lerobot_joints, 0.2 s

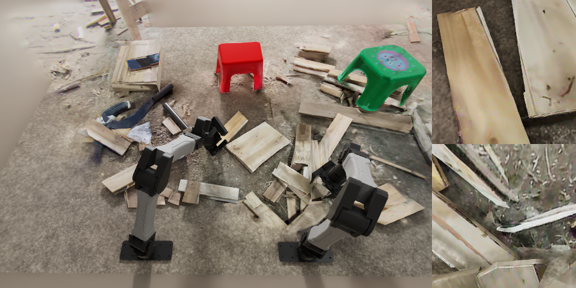R joints -28 92 62 -57 -3 29, 232 -391 57, 7 3 -100, -83 -55 -8, 73. L joints -26 125 87 -8 17 28, 477 45 25, 48 -55 -68, -83 -53 -15, 74. Camera -154 13 986, 55 2 -83, 1 -100 -2
{"right_j1.pos": -27.6, "right_j2.pos": 92.3, "right_j3.pos": 61.7, "right_j4.pos": -56.7, "right_j5.pos": -3.4, "right_j6.pos": 29.0, "right_grip.pos": 99, "left_j1.pos": -25.6, "left_j2.pos": 124.6, "left_j3.pos": 87.4, "left_j4.pos": -8.4, "left_j5.pos": 17.2, "left_j6.pos": 28.4, "left_grip.pos": 100}

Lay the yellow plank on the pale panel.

{"right_j1.pos": -27.6, "right_j2.pos": 93.5, "right_j3.pos": 62.1, "right_j4.pos": -56.6, "right_j5.pos": -2.2, "right_j6.pos": 28.5, "right_grip.pos": 99, "left_j1.pos": -25.4, "left_j2.pos": 124.4, "left_j3.pos": 86.9, "left_j4.pos": -8.1, "left_j5.pos": 10.0, "left_j6.pos": 17.2, "left_grip.pos": 100}
